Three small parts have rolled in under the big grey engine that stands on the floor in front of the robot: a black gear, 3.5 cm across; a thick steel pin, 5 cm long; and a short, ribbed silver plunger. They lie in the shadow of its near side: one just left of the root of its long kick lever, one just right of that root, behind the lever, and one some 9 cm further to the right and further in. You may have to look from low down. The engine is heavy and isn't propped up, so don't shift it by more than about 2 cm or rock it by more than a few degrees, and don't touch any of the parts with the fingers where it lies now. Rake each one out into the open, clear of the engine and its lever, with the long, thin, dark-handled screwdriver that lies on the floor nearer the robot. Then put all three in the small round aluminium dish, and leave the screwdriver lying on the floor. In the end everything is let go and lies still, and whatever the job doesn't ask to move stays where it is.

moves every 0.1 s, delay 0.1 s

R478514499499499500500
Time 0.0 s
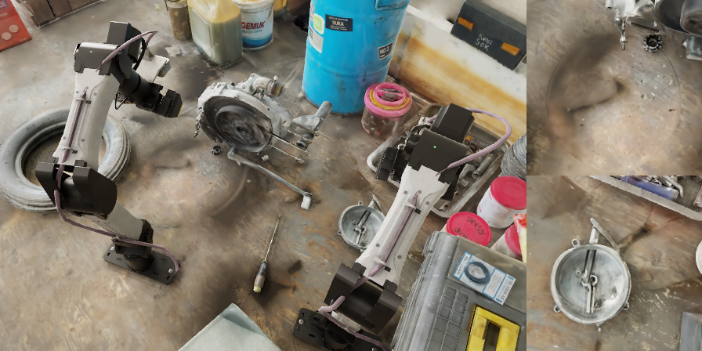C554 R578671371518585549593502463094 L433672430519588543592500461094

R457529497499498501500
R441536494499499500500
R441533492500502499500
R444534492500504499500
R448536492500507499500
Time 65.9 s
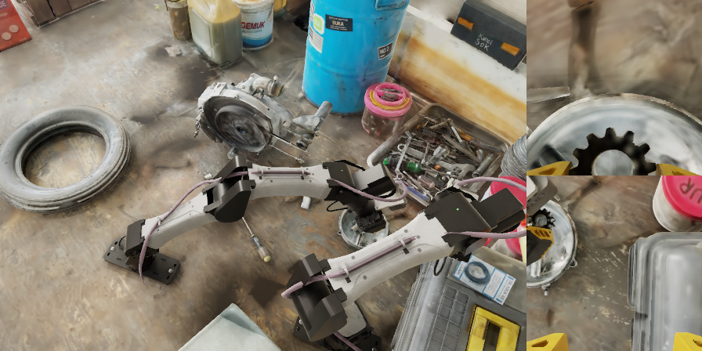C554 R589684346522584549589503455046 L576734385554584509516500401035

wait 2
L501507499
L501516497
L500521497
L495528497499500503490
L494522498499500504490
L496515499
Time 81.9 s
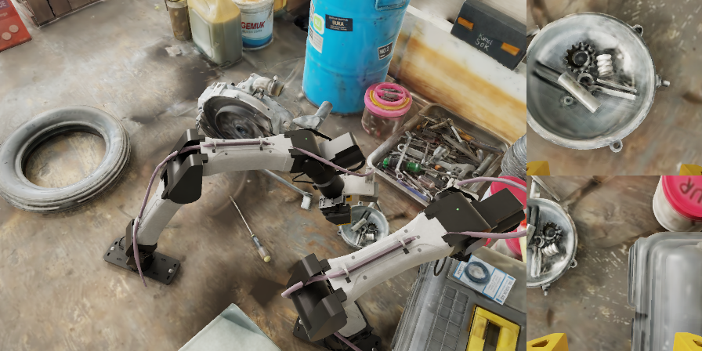C554 R589684346522584549589503455046 L553711377550586489480499402056

hold
hold
hold
hold
hold
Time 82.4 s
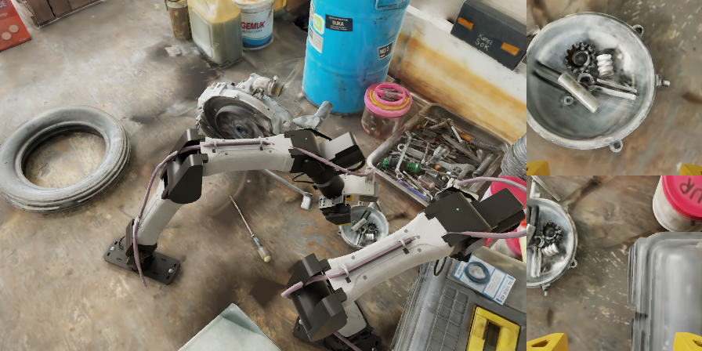C554 R589684346522584549589503455046 L553711377550586489480499402056

hold
hold
hold
hold
hold
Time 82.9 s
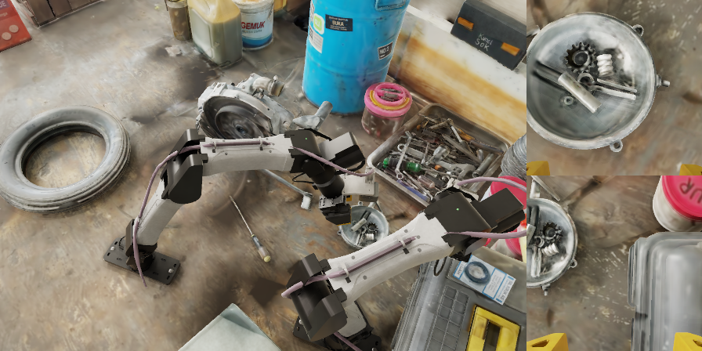C554 R589684346522584549589503455046 L553711377550586489480499402056

done
